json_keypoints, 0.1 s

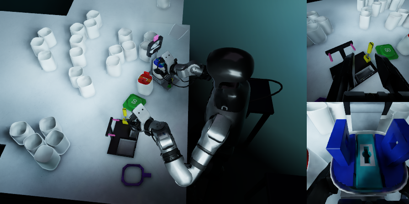R 345 -260 82, 79 -36 -50, -41 -91 2, 71. L 332 127 174, 85 -30 -43, -34 -94 0, 36. Camera 58 608 1090, 20 -53 -83, -94 -35 0
{"right": {"points": [250.0, -216.5, 141.7, 363.2, -218.0, 81.1, 326.2, -301.4, 82.8]}, "left": {"points": [229.8, 163.1, 225.4, 322.6, 100.2, 174.2, 341.6, 153.2, 174.4]}}

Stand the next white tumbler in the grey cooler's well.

{"right": {"points": [249.1, -217.2, 139.8, 359.2, -224.1, 78.3, 327.0, -296.5, 79.8]}, "left": {"points": [229.9, 163.3, 225.8, 322.6, 100.4, 174.4, 341.6, 153.4, 174.6]}}
